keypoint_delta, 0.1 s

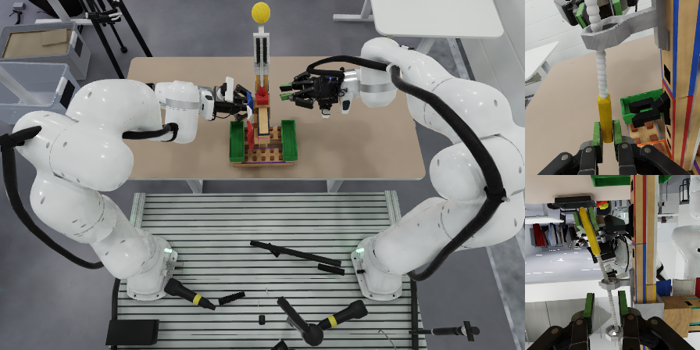R 65 789 643, -98 17 -1, 1 -1 -100, 26. L -18 889 668, 94 32 10, 3 24 -97, 12. Camera 1043, -1 91 41, 100 1 0

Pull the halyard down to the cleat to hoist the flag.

R500500500500500496500500505 L503516499499498505499507483
